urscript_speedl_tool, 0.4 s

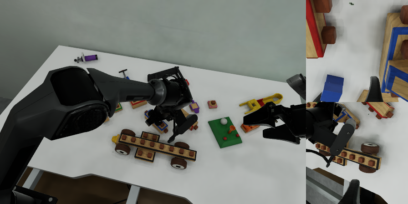R 262 418 218, -59 77 26, 78 62 -7, 86. L 22 578 344, -22 94 26, -74 2 -67, 45. Camera 643, 0 82 57, 100 0 0

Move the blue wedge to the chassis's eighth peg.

speedl(in_tool([0.000, 0.000, 0.000, 0.00, 0.00, 0.00]), a=5) # right
rq_move(34) # right
speedl(in_tool([0.000, 0.001, 0.011, 0.00, 0.00, 0.00]), a=5) # left
rq_move(137) # left
